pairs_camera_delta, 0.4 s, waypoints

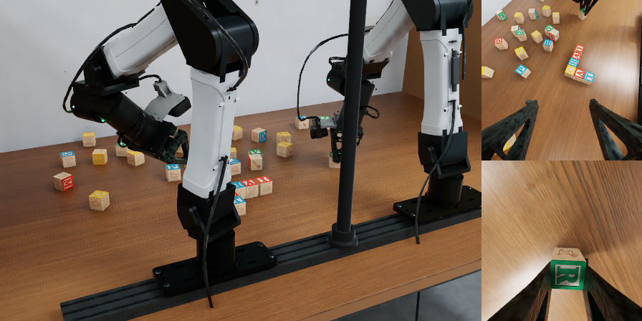R 235 -11 1346, -25 89 39, 9 -38 92, 30. L -130 -12 1074, 48 44 76, 75 25 -62, 74. Camera 548, 0 -92 -39

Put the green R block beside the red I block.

R: position x=-6 y=-48 z=-11 rotation rx=+1.8 ry=-0.3 rz=+0.9 grip=-12 | L: position x=+0 y=+0 z=+0 rotation rx=+0.0 ry=+0.1 rz=-0.1 grip=+1
